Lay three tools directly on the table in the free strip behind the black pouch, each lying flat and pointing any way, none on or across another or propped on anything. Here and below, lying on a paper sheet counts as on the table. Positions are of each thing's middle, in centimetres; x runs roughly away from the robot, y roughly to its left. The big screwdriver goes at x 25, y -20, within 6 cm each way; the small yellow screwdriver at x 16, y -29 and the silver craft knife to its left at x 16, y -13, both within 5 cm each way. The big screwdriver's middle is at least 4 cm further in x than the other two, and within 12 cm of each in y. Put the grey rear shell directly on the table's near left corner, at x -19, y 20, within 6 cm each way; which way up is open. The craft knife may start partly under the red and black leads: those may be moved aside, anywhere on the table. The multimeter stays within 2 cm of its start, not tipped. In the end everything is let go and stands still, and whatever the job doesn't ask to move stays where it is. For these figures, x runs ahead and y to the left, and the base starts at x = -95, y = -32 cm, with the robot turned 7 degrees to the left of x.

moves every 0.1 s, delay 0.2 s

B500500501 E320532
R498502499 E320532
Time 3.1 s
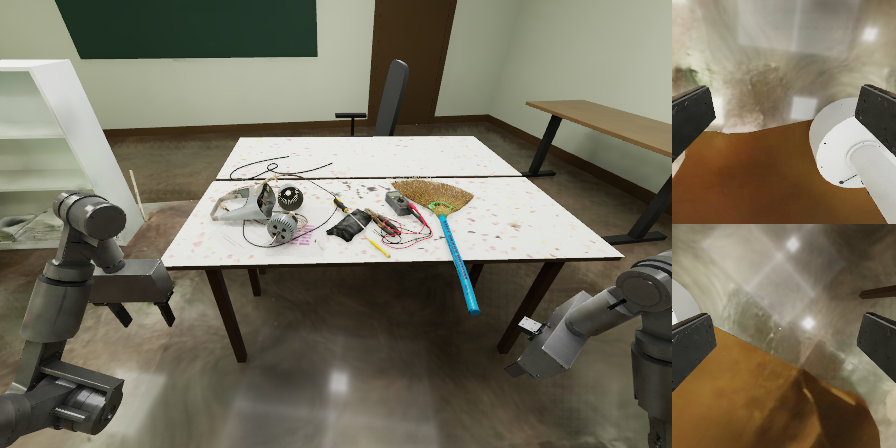C535 R604648335499597526577484562094e637634285 L392644352501600502600499501094e380623304 E492537

R498502499 E361514
E432502
E483501
hold
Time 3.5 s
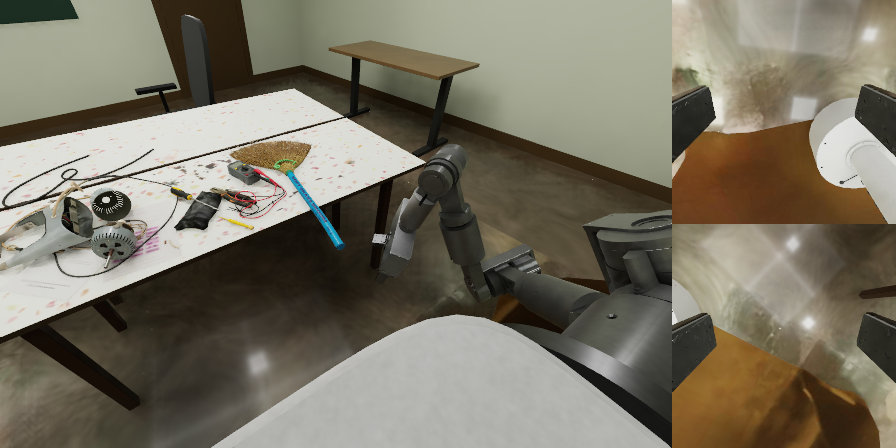C541 R535651378485597521531484594094e589637353 L346647278500600502584499554094e362626231 E467542

R504502501499501501500e506501499
R516506505499503502500e523502495
R532509510498506504500e546503491
R548508513498509506500e566499485
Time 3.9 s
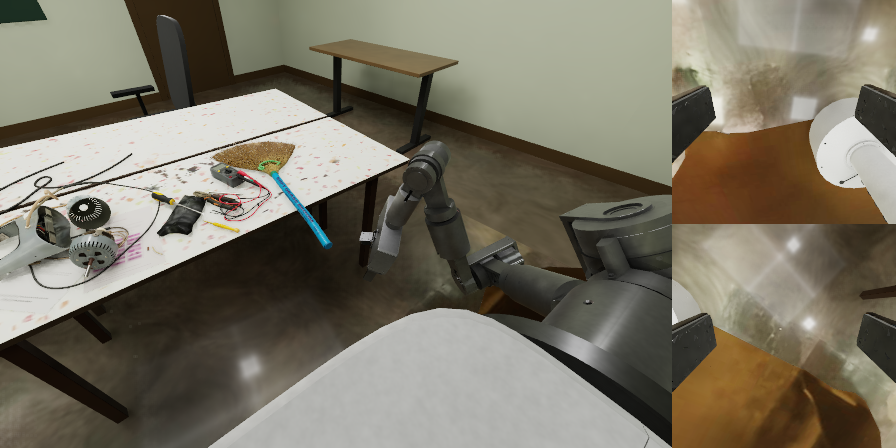C541 R529652380482596520528486595094e589637356 L344647269500600502581499559094e363626223 E464542

R561503516499511506500e582492480
R570494517501512506500e592480477
R573481518503512507500e597466474
R569467517506510506500e594451474
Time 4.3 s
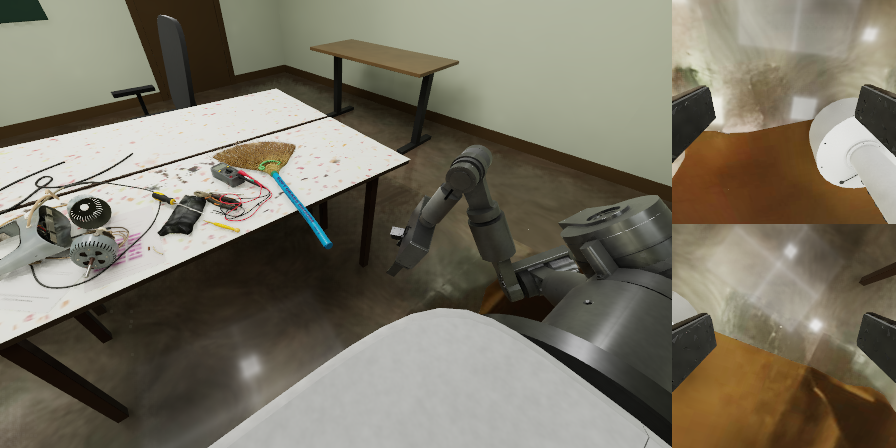C541 R556651388475594523545490589094e623630348 L344647269500600502581499559094e363626223 E464542

R558453514507506504500e585438479
R543444511508503503500e572428484
R526440508508500503500e557425489
R511443503507497503500e542428494
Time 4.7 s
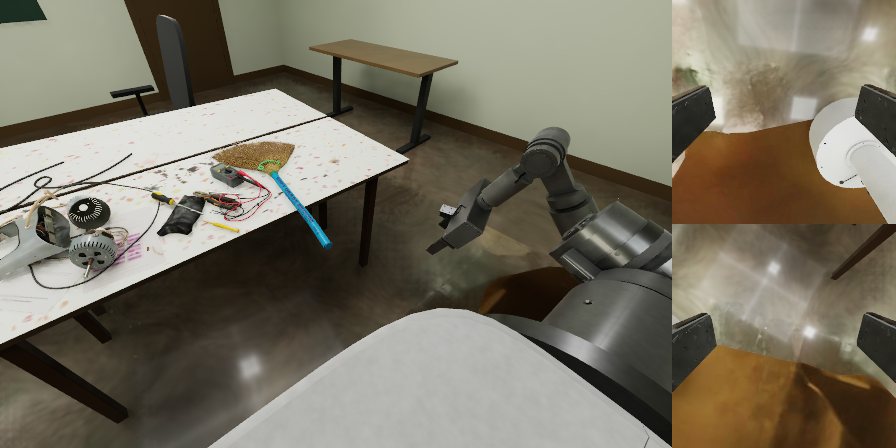C541 R576631394470589535553485583094e654607342 L344647269500600502581499559094e363626223 E464542

R499451499505496502500e527437499
R493464497503496501500e515451503
R494479498502496500500e507471503
R497493499e503489501
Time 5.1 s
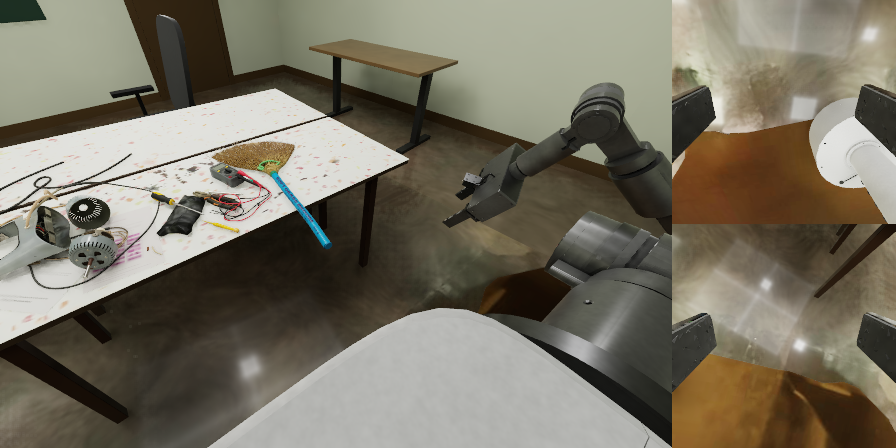C542 R576613394466585540550480585094e666587340 L344647269500600502581499559094e363626223 E464542

hold
hold
hold
hold
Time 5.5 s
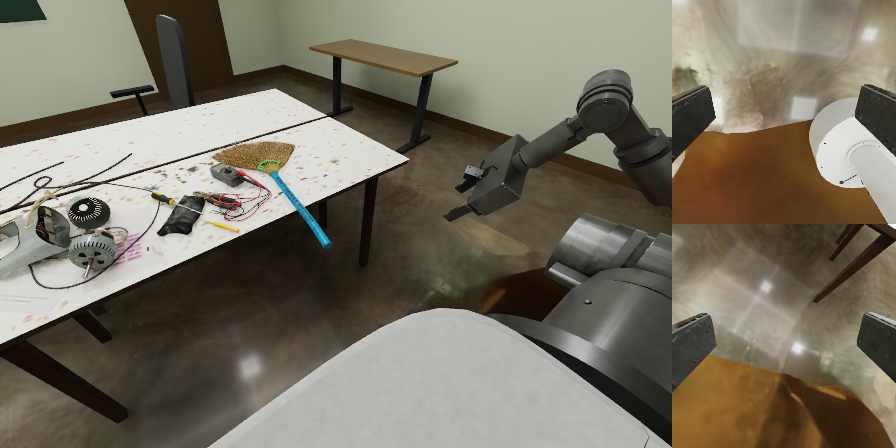C542 R576611394465585540548480585094e666582342 L344647269500600502581499559094e362626223 E464542

B505502505
B509503509
B514505512
B517507515
B517508516
B517508516
B517508516
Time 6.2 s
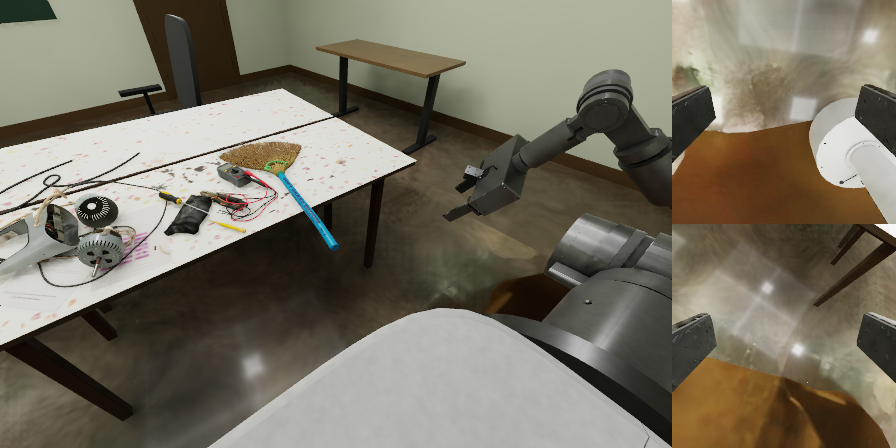C541 R570610397465585540548480585094e662580343 L339646272500600502580499559094e358625225 E464542

B517508516
B518508516
B518508516
B518508516
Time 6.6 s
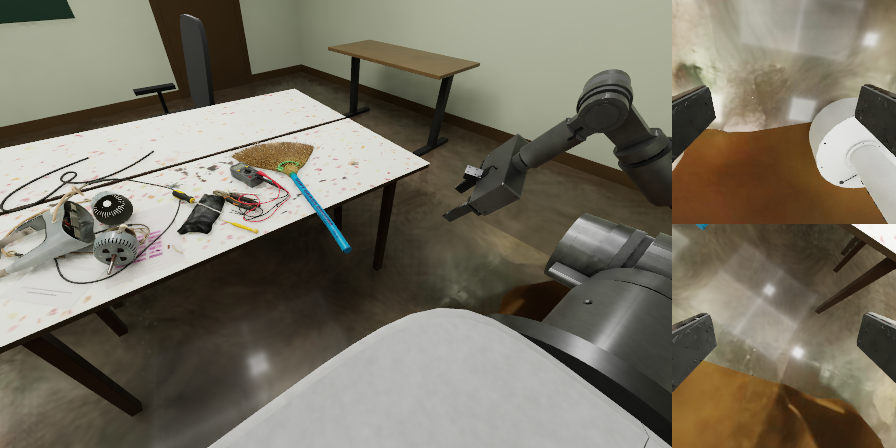C542 R568613395465585540548480585094e660583341 L336648270500600502581499559094e356627224 E464542

B518507516
B517507516
B517507516
B517508516
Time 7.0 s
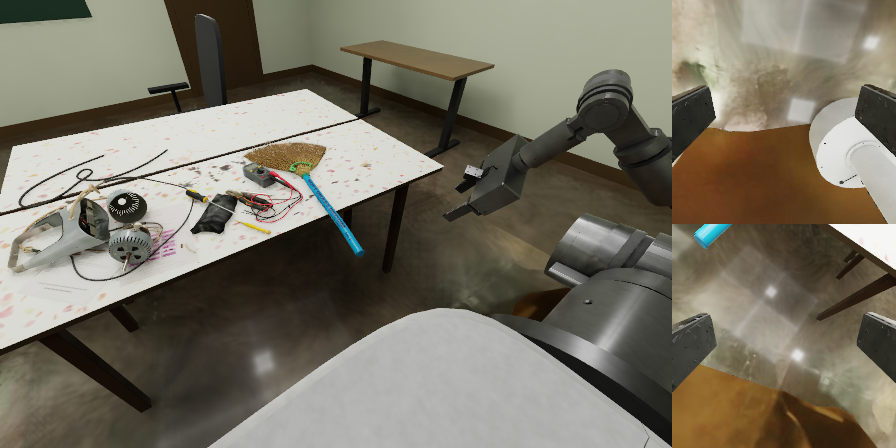C542 R573611393465585539548480585094e664581340 L341647268500600502580499559094e360626222 E464542

B517508517
B518508517
B518508517
B518508516
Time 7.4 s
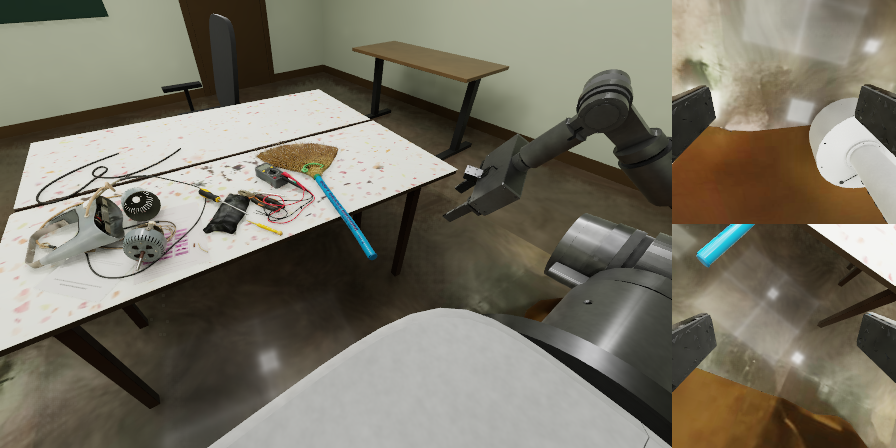C542 R572612390465585539548480586094e664582337 L341647264500600502580499560094e360626218 E464542

B518508516
B518508516
B517507516
B517507517
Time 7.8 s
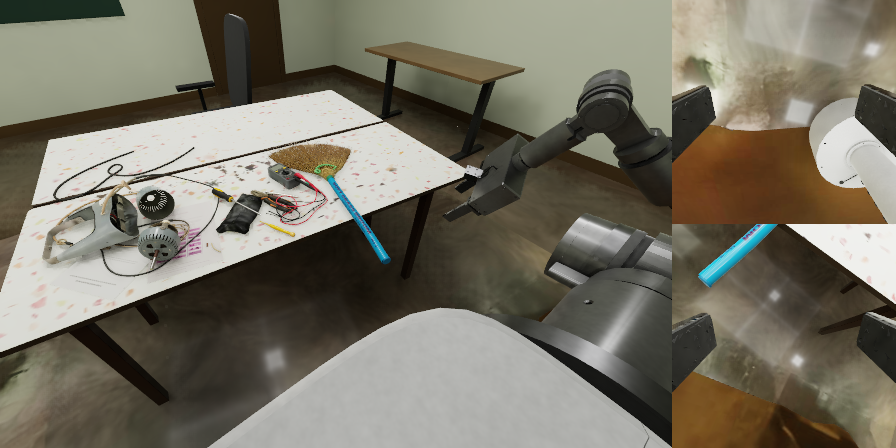C542 R577608398465585539548480585094e668579345 L345644272500600502580499559094e365623226 E464542

B517507517
B517508517
B518508516
B518508516
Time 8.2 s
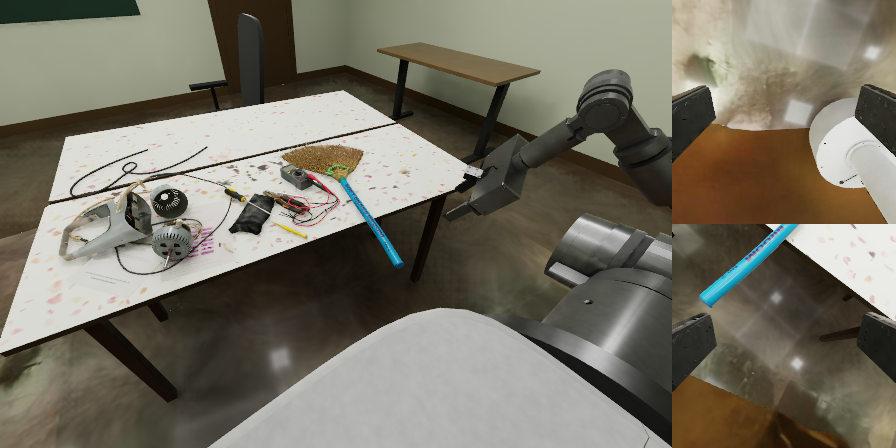C542 R571613395465585539547480586094e663583343 L341648267500600502580499560094e360628221 E464542

B518508516
B518508516
B518508516
B518508516
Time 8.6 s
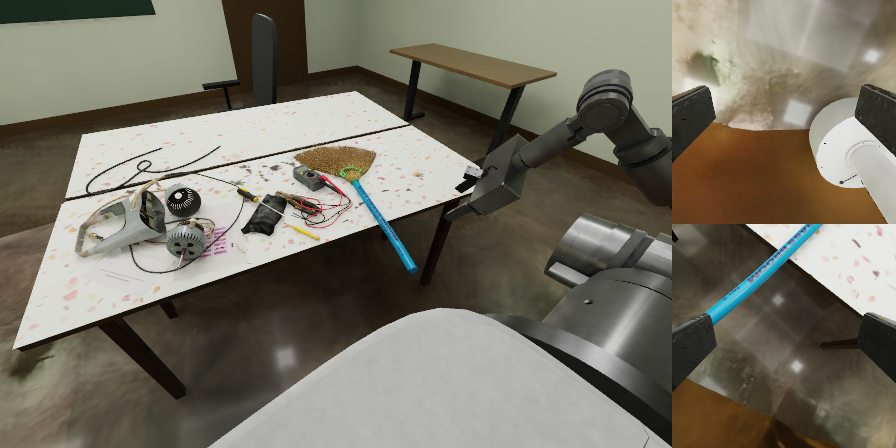C542 R574609393465585540548480585094e665579339 L342645269500600502581499559094e361624223 E464542

B517507516
B517507516
B517507517
B518508517
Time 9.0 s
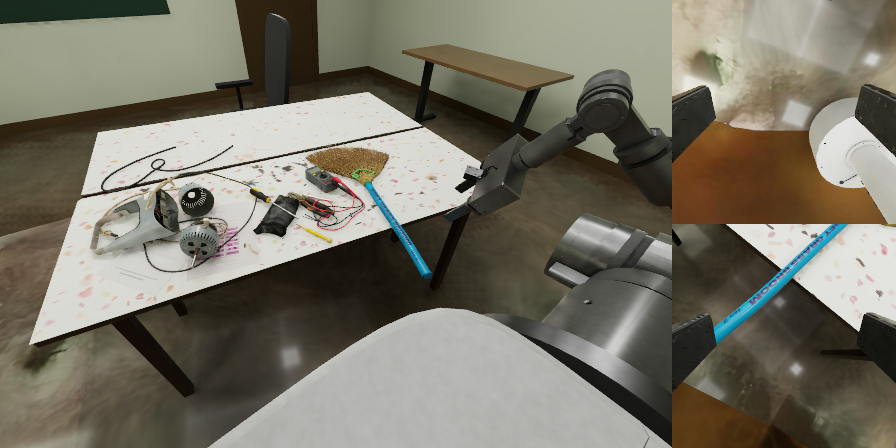C542 R569607396465585539548480586094e661578343 L338643269500600502580499560094e358622223 E464542

B518508517
B518508516
B518508516
B518507516
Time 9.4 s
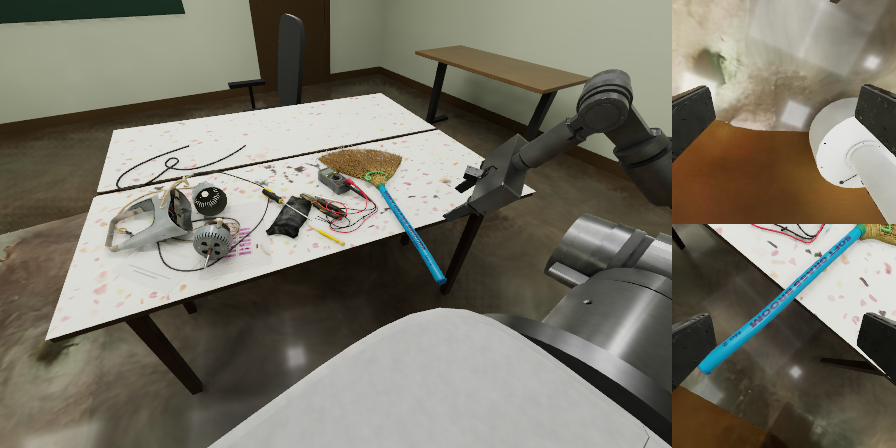C541 R571607395465585539547480586094e663578343 L341643268500600502580499560094e361622222 E464542

B518507516
B517507516
B517508516
B517508516
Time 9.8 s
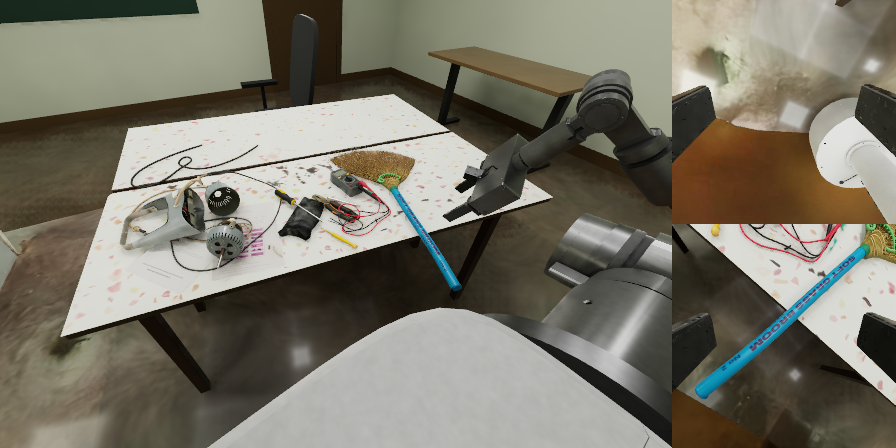C542 R569612395464585539547480586094e662583344 L340648267500600502580499560094e359627221 E464542

B518508516
B518508516
B518507517
B518507517
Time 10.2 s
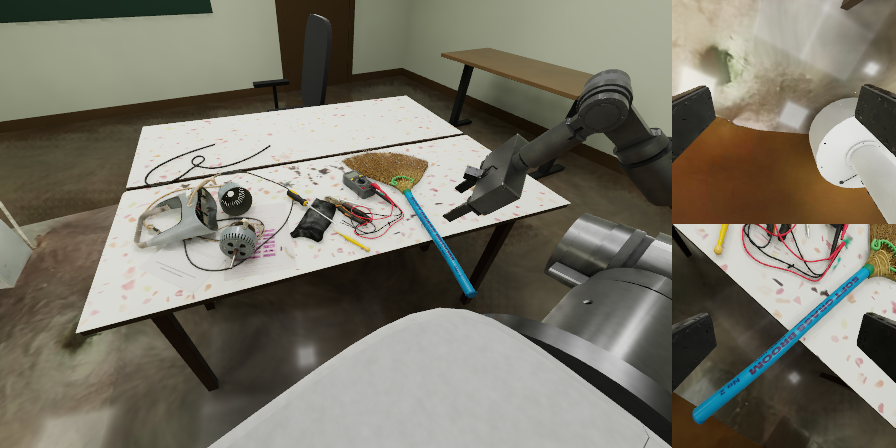C543 R569613393465585539547480586094e661583340 L339648266500600502580499560094e358628220 E464542

B518507516
B518508516
B518508516
B518508516
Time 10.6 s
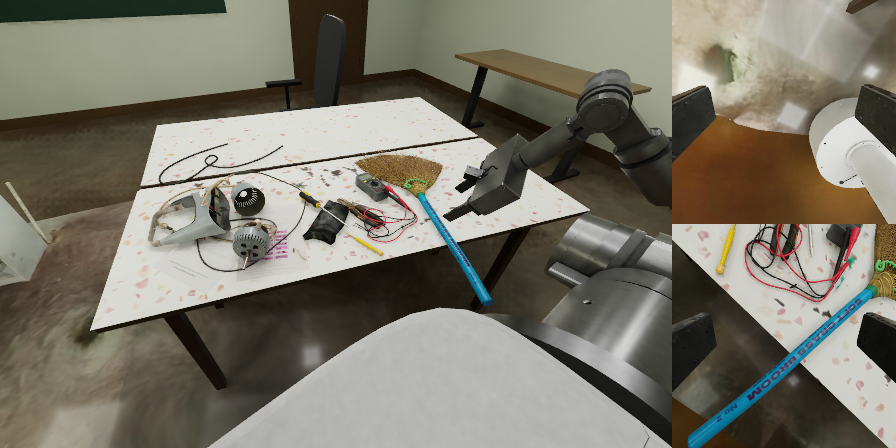C542 R572610395465585539547480586094e664581343 L342646267500600502580499560094e362625221 E464542

B517507517
B517507517
B517507517
B518508516
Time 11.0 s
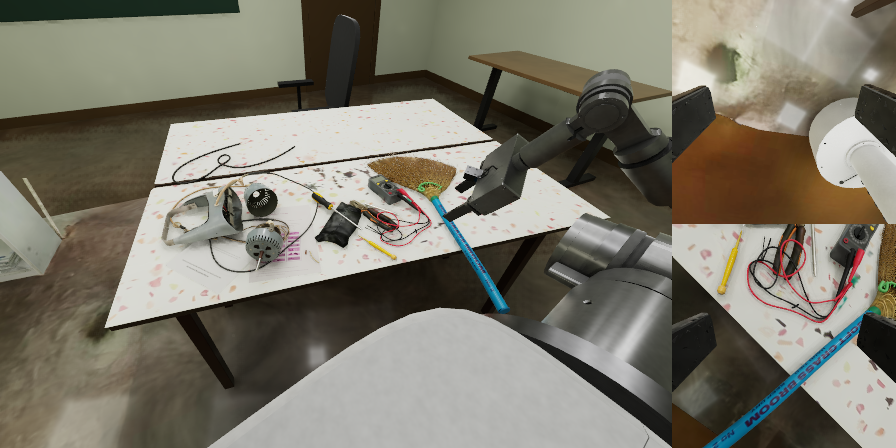C543 R572613392465585540548480585094e663583338 L340648268500600502581499559094e359628221 E464542

B518508516
B518508516
B518507516
B518507516
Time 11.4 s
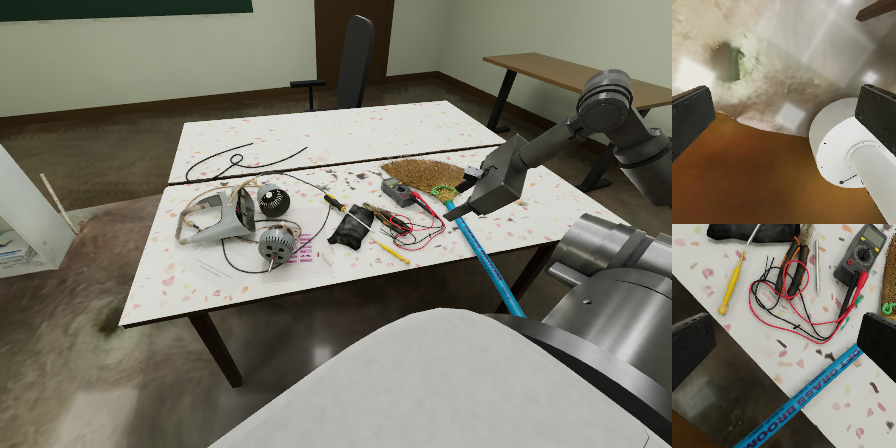C542 R571611394465585539547480586094e663582342 L341647267500600502580499560094e361626221 E464542

B518507516
B518508516
B518508516
B518508516
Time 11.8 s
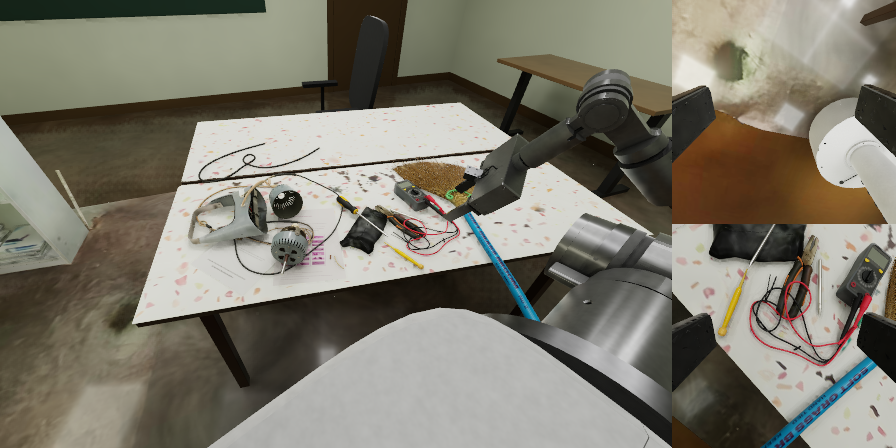C542 R568613393465585539547480586094e660583341 L338648266500600502580499560094e358628220 E464542

B518507517
B517507517
B517507517
B517507516
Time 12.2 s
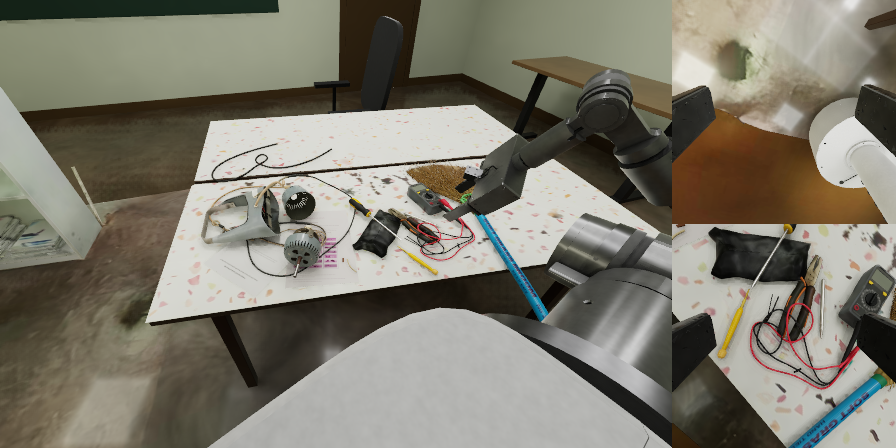C542 R572610396465585539548480586094e664581343 L341646270500600502580499560094e361625224 E464542

B518507516
B518507516
B518508516
B518508517
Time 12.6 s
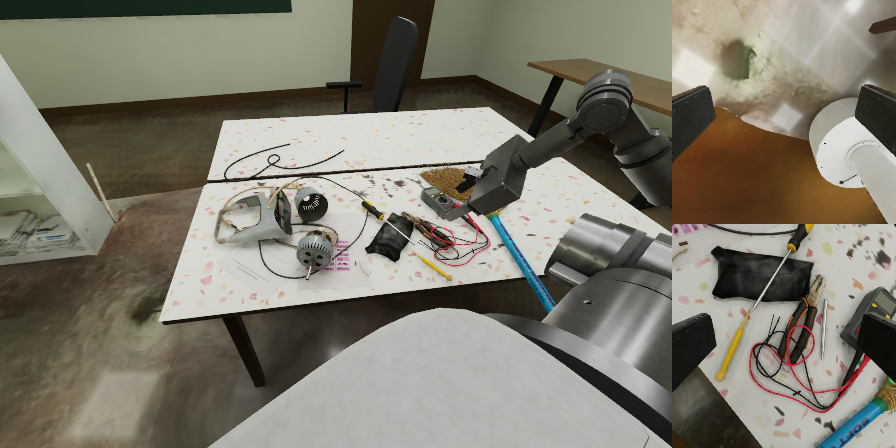C542 R568615393465585539548480586094e660585340 L337650267500600502580499560094e357629220 E464542

B518508517
B518507516
B518507516
B518507516
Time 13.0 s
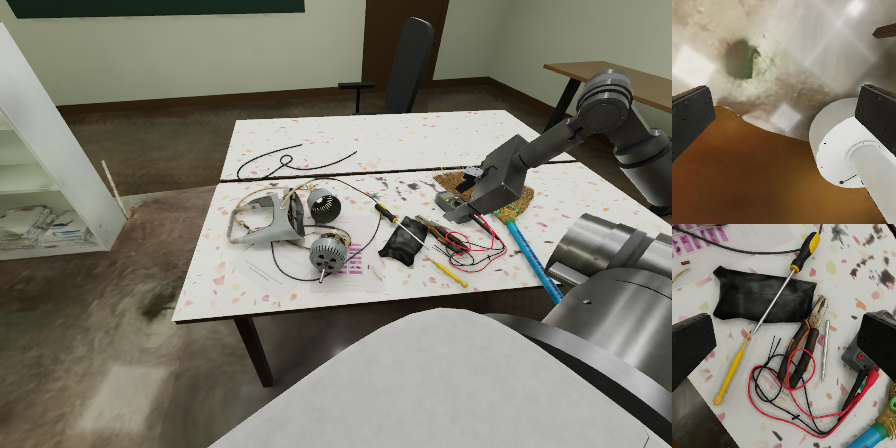C542 R572611395465585539547480586094e664581343 L342646267500600502580499560094e361626221 E464542

B518507516
B518507517
B518507517
B518508517
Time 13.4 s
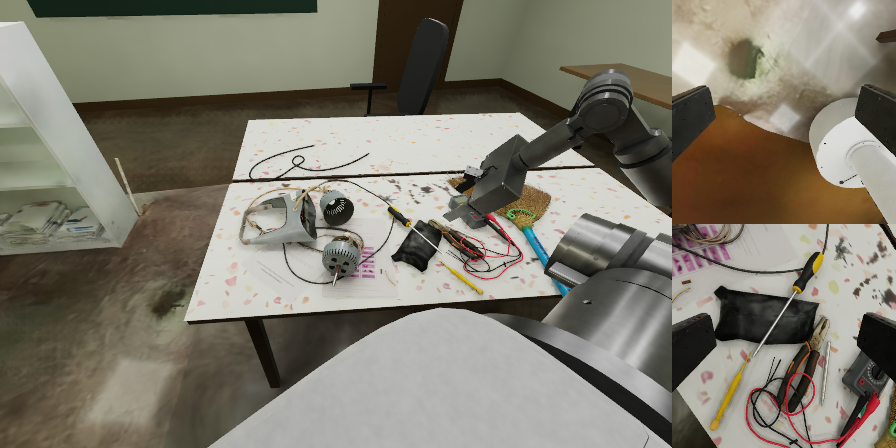C542 R571610395465585539548480586094e663581343 L340646269500600502580499560094e360625223 E464542

B517508516
B517508516
B517507516
B518507516
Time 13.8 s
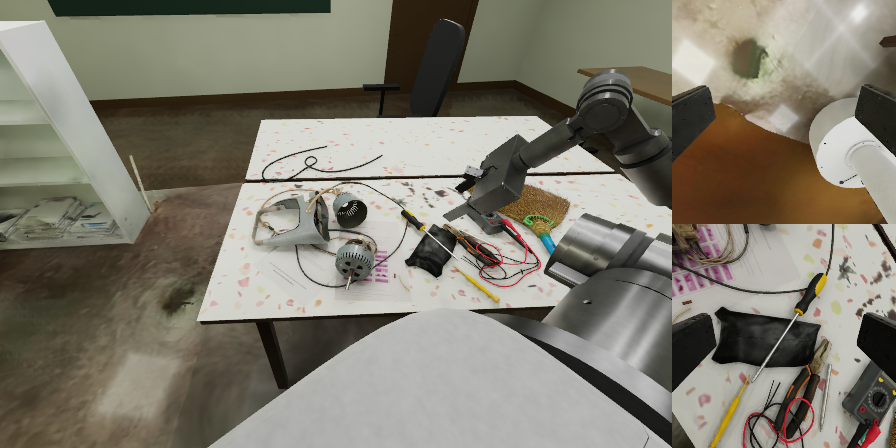C542 R572612393465585540548480585094e663582340 L340647269500600502581499559094e359627223 E464542

B513505512
B509503508
hold
hold
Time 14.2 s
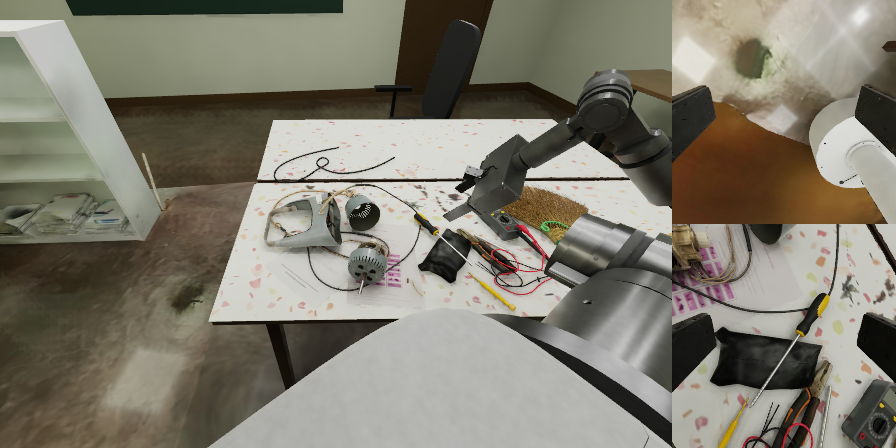C542 R577611394465585540549480585094e668582340 L344647271500600502581499559094e363626225 E464542

hold
hold
hold
R502500501499501500500e501498500
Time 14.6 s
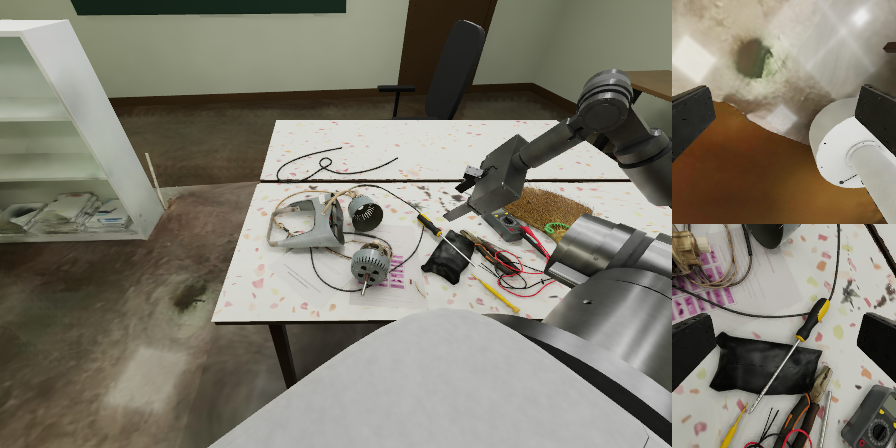C542 R578611394465585540549480585094e669581340 L345647271500600502581499558094e364626225 E464542

R506501503497503500500e502491500
R511502506495506499500e504481500
R516504509493508497500e505471502
R518504513491510496500e503463505
R518505516490512496500e500458508
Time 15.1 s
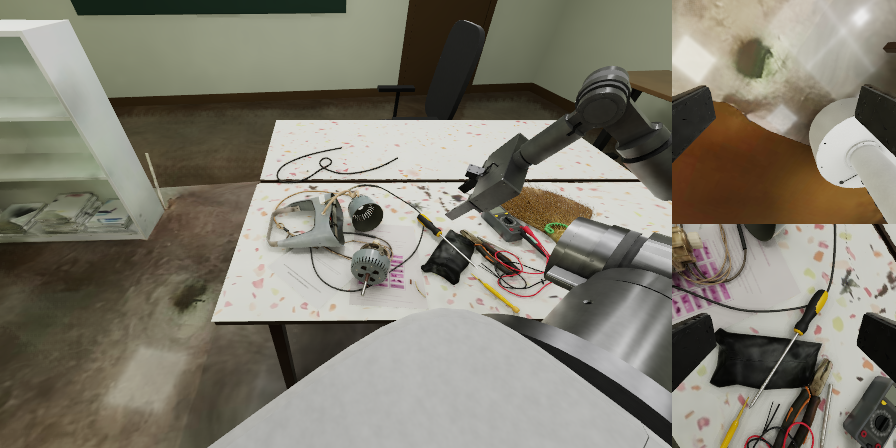C542 R582612396470588537555485582094e670574340 L345647271500600502581499558094e364626225 E464542

R517506518489513495500e496455512
R513509520489513494500e490453519
R508513522489513494500e483456525
R502515524490513495500e477460529
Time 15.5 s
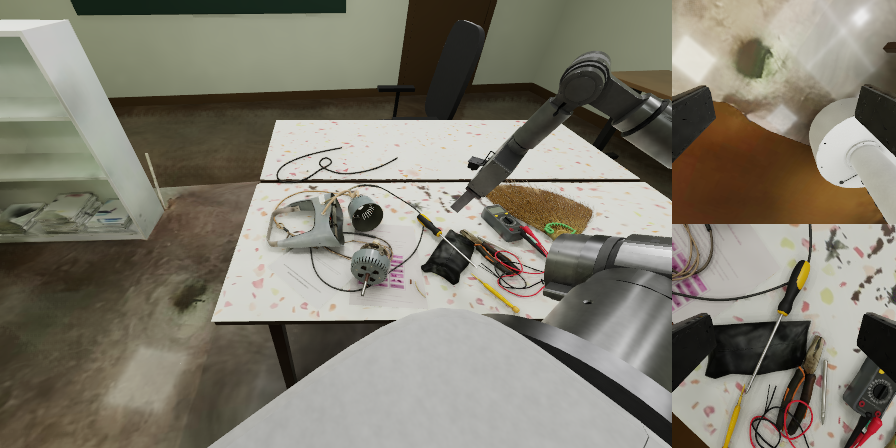C542 R588614404481594527569493572094e668557345 L345647271500600502581499558094e364626225 E464542

R496520523490512495500e471467534
R490525522490511495500e465475537
R485531519490511495500e462484538
R482535515491510495500e462493537
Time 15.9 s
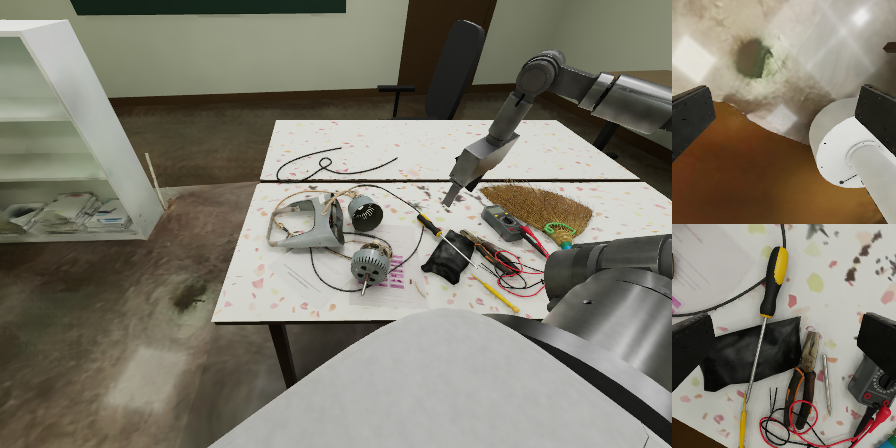C542 R587622414492598515581498558094e657544357 L345647271500600502581499558094e364626225 E464542

R482536511492508496500e464500533
R483536507493507497500e468505527
R485532504494506498500e473507522
R488525501495504498500e480507516
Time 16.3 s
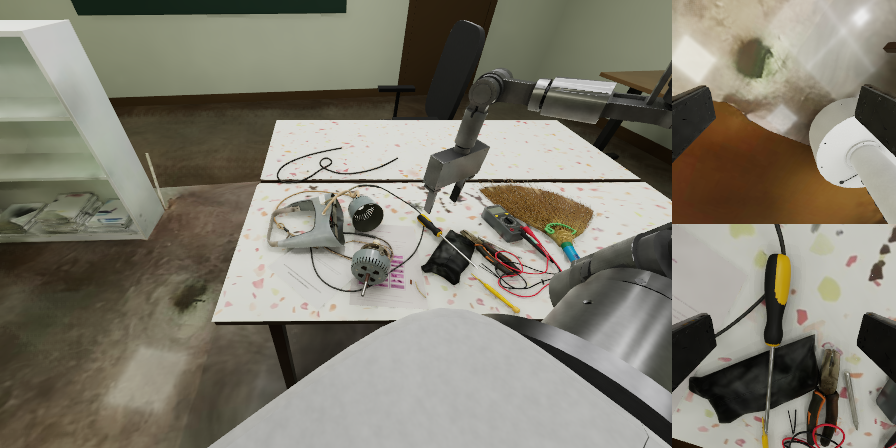C542 R580636419499600504588499547094e644541370 L345647271500600502581499559094e364626225 E464542

R493515500497503499500e488505509
R497506499e496502503
hold
hold
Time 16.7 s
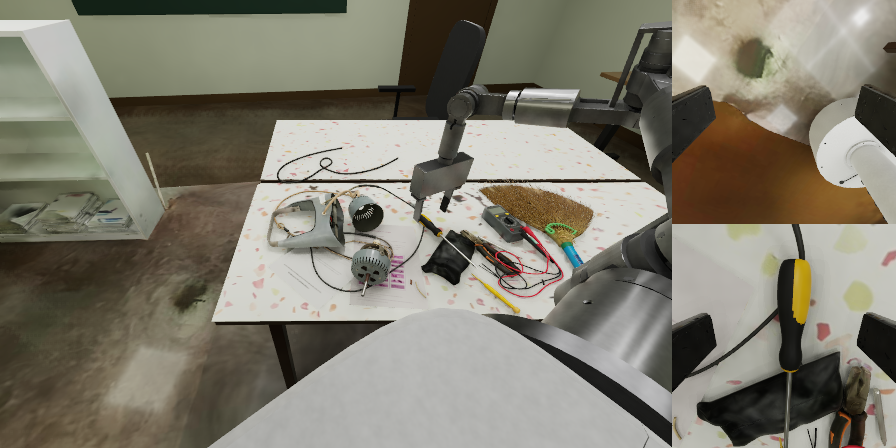C542 R576643420500600500590500543094e637543376 L345647271500600502581499558094e364626225 E464542

hold
hold
R501506502500501500460
R502512503501502499460
R503514503501502499476
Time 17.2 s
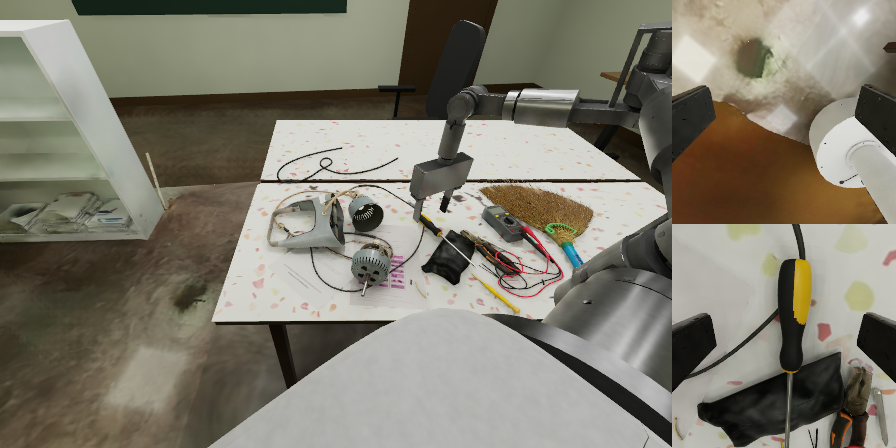C542 R576644420500600500590500543075e637543376 L345647271500600502581499558094e364626225 E464542

R503513503500502500493
R502513501
R501514500
R500515499
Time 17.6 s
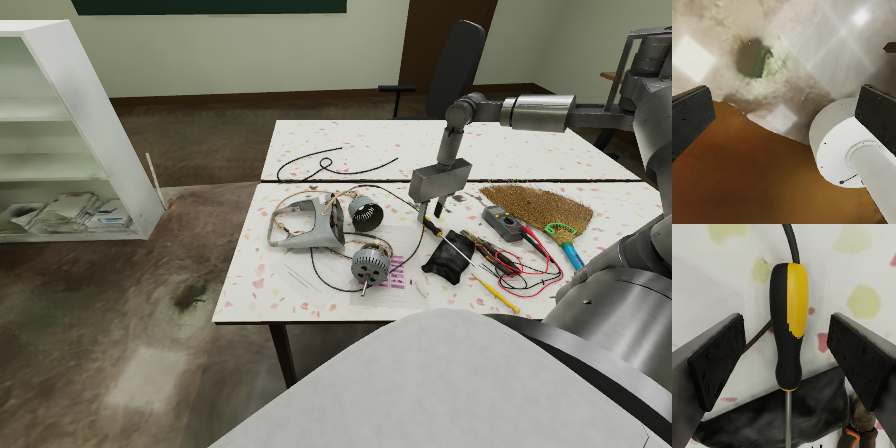C542 R577649421500600501592500540053e636545376 L345647271500600502581499558094e364626225 E464542

R500509499
R500505500
R500506500
R501504500500500500460
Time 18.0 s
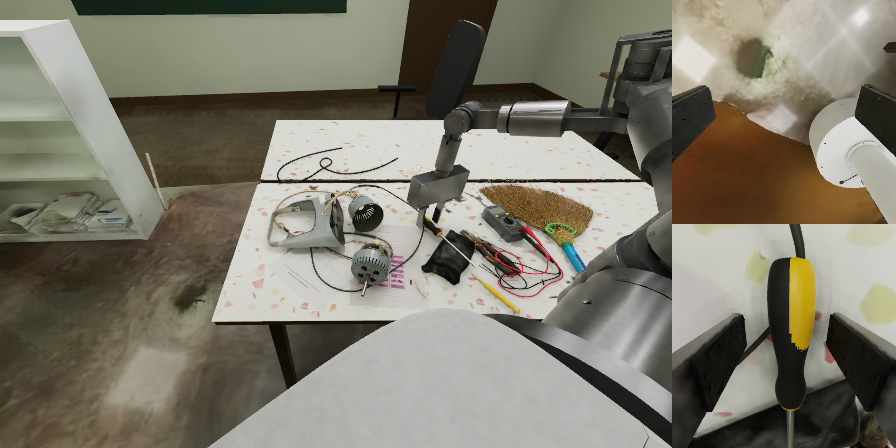C542 R577653421500600500592500540052e635546377 L345647271500600502581499558094e364626225 E464542

R501501500500500500460
R500500500500500500466
R500500500500500500473
R500500500500500500473
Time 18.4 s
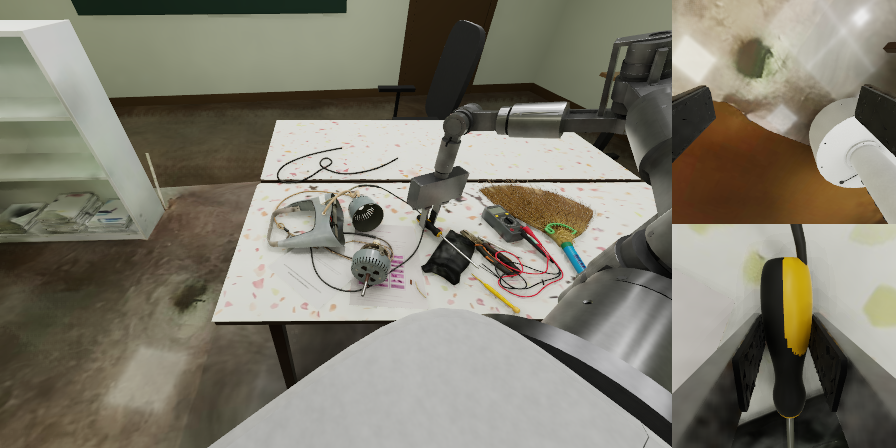C542 R577654421500600500592500540027e635546377 L345647271500600502581499558094e364626225 E464542

R500500500500500500473
R500482500
R500463500
R499454501
R499454500
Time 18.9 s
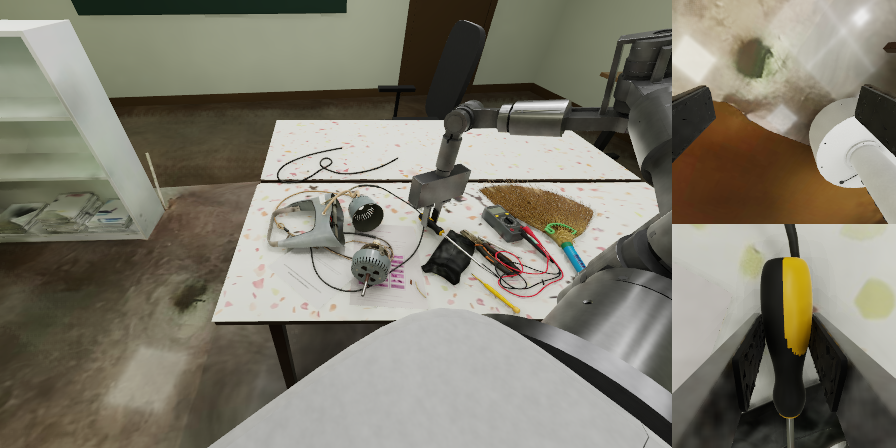C542 R578648421501600500592499539027e636545376 L345647271500600502581499558094e364626225 E464542

R499473501
R499493501
hold
hold
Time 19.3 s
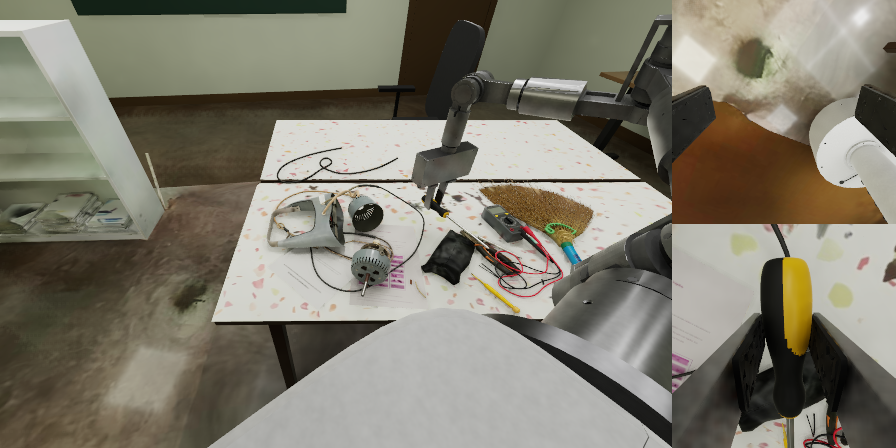C542 R577635421500600501592499539027e638541375 L345647271500600502581499559094e364626225 E464542

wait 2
R500500501500499500490e499500501
R498499504500497500490e497500502
R497500508500495500490e495501504
R496500512501492500490e492501505
R493500516501489500490e490502507
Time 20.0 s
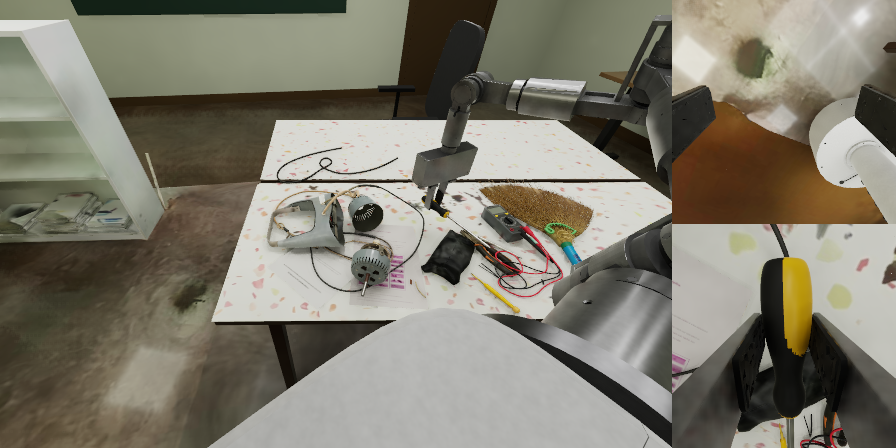C542 R577636423500600501590499543027e636541376 L345647271500600502581499558094e364626225 E464542

R492500519501488501490e487503508
R491501520501486501490e486504509
R490501522501484500490e484504510
R489503523501483500490e482505511
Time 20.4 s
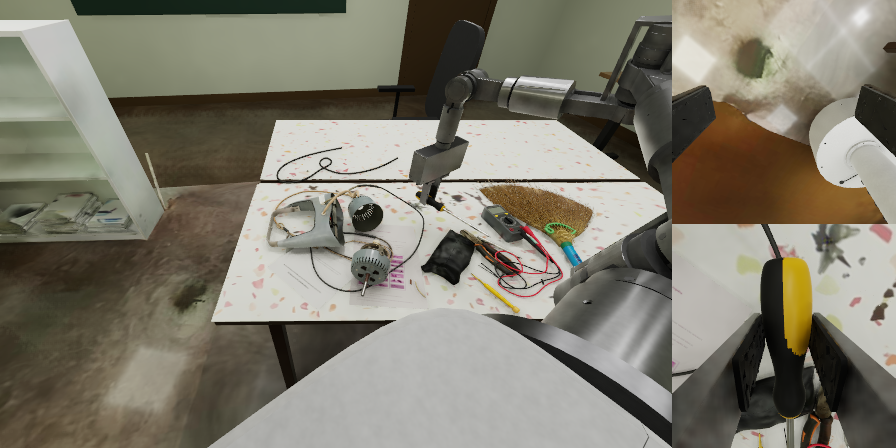C542 R573636431499600502579499562027e631543379 L345647271500600502581499558094e364626225 E464542

R488504523501483501490e481507511
R487505523501482501490e481508510
R487506522501481501490e480508510
R487507521500481501490e479509510
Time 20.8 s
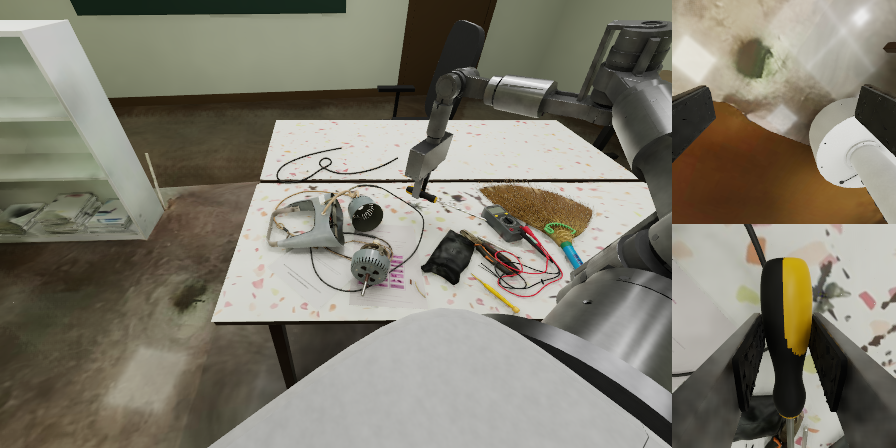C542 R569637440498600503562499578027e624545383 L345647271500600502581499558094e364626225 E464542

R488509519500482501490e479510510
R488510517500482501490e481511508
R488510515500483501490e481511508
R489511513500484501490e482511507
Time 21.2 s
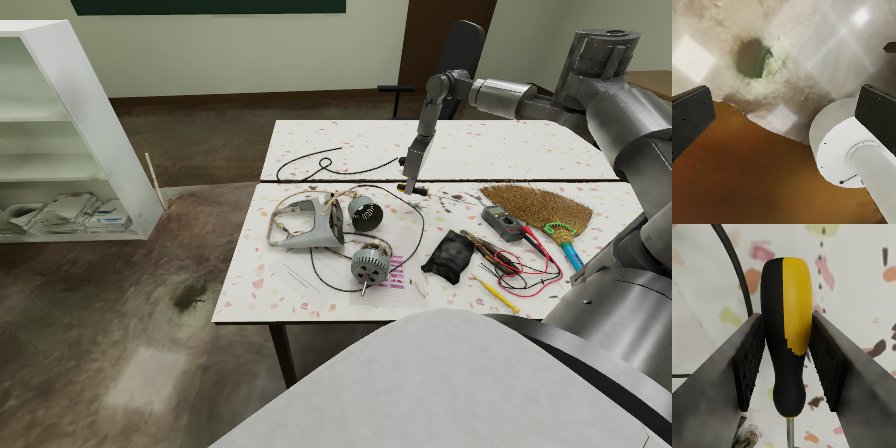C542 R563641449495600502535500594027e615550387 L345647271500600502581499559094e364626225 E464542

R490512512500484501490e484511506
R491512510500486501490e485510505
R492511507500488501490e488509504
R494509506500490501490e490508503
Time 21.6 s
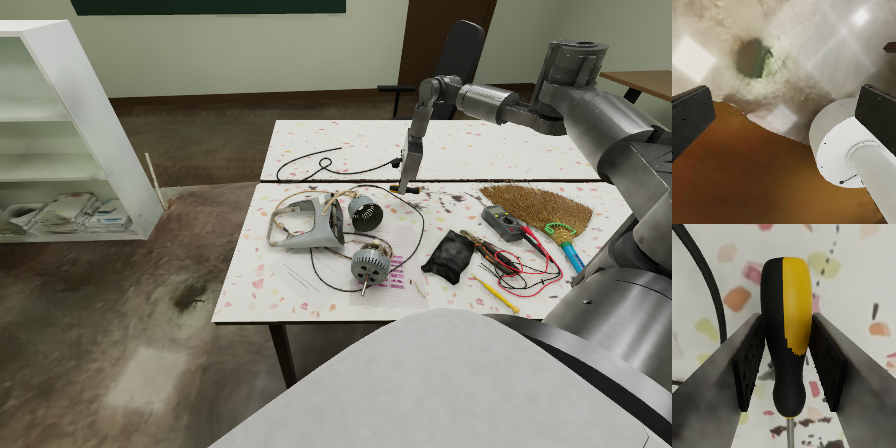C542 R560645454493600501515500599027e609553389 L345647271500600502581499559094e364626225 E464542

R496508504500492501490e492506502
R496507503500494501490e494505502
R498504502500496500490e496503501
Re498501500
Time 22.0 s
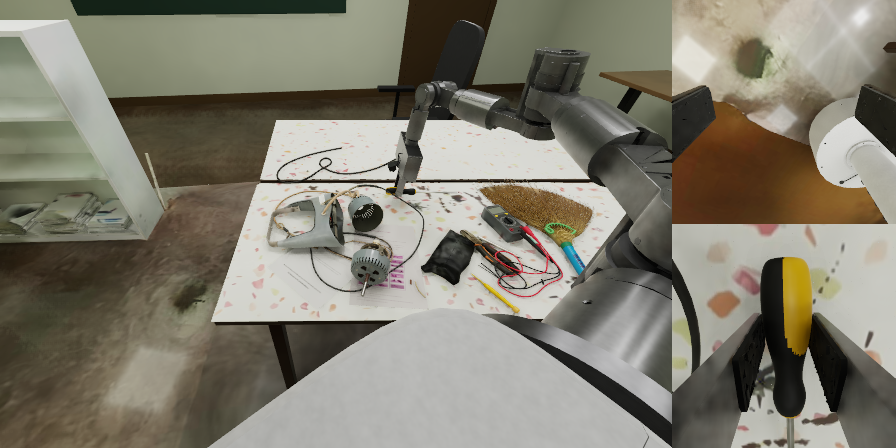C542 R558648456492600500503500600027e605556390 L345647271500600502581499559094e364626225 E464542

hold
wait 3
R499506500
R499512500
R500514499
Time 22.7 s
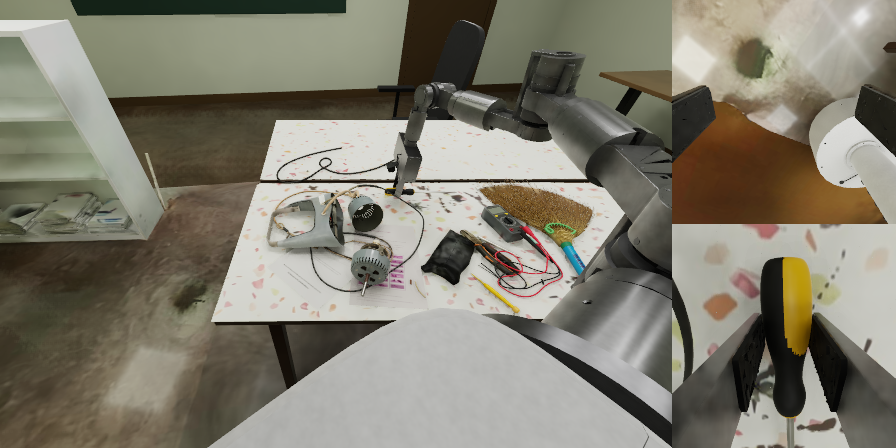C542 R558649456492600500501500600027e604557391 L345647271500600502581499559094e364626225 E464542

R500510500
R500507500
R499503500500500501525
R500501500500500501525
